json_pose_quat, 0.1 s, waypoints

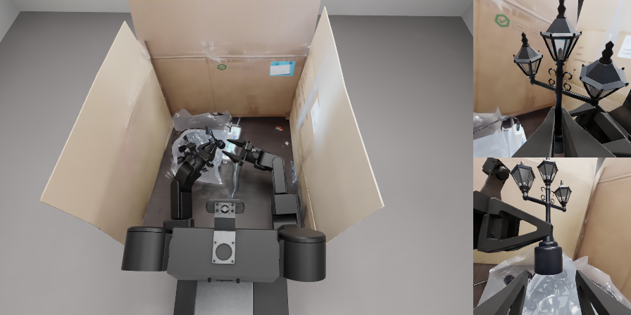R 482 22 194, 30 94 18, 92 -33 20, 51. L 476 66 235, 75 -63 21, -66 -71 24, 7. Camera -139 -39 1207, 49 2 -87, 2 -100 -1
{"right": {"position": [0.482, 0.022, 0.194], "rotation": [0.387, -0.475, -0.429, -0.664], "gripper": 0.051}, "left": {"position": [0.476, 0.066, 0.235], "rotation": [0.353, 0.614, -0.140, 0.692], "gripper": 0.007}}

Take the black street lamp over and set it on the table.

{"right": {"position": [0.482, 0.033, 0.196], "rotation": [0.400, -0.475, -0.423, -0.660], "gripper": 0.052}, "left": {"position": [0.476, 0.066, 0.236], "rotation": [0.352, 0.614, -0.139, 0.693], "gripper": 0.000}}
